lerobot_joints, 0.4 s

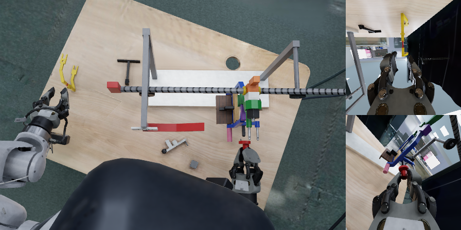R joints -109 -50 54 -100 -111 40 -14, 312 -155 164, 93 36 1, 24 -65 72, 16. L joints 91 -14 -24 -112 175 -36 -50, 275 399 124, 85 15 -50, -17 99 0, 28. Camera 193 9 1092, 15 6 -99, 37 -93 0
{"right_j1.pos": -109.2, "right_j2.pos": -50.4, "right_j3.pos": 54.2, "right_j4.pos": -99.6, "right_j5.pos": -111.4, "right_j6.pos": 39.8, "right_j7.pos": -13.9, "right_grip.pos": 13, "left_j1.pos": 91.1, "left_j2.pos": -14.4, "left_j3.pos": -24.0, "left_j4.pos": -112.3, "left_j5.pos": 175.2, "left_j6.pos": -36.3, "left_j7.pos": -49.9, "left_grip.pos": 23}

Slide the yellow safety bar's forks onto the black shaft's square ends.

{"right_j1.pos": -109.3, "right_j2.pos": -50.4, "right_j3.pos": 54.3, "right_j4.pos": -99.6, "right_j5.pos": -111.4, "right_j6.pos": 39.7, "right_j7.pos": -13.9, "right_grip.pos": 0, "left_j1.pos": 84.2, "left_j2.pos": -16.8, "left_j3.pos": -20.5, "left_j4.pos": -108.1, "left_j5.pos": 175.3, "left_j6.pos": -35.3, "left_j7.pos": -46.5, "left_grip.pos": 23}
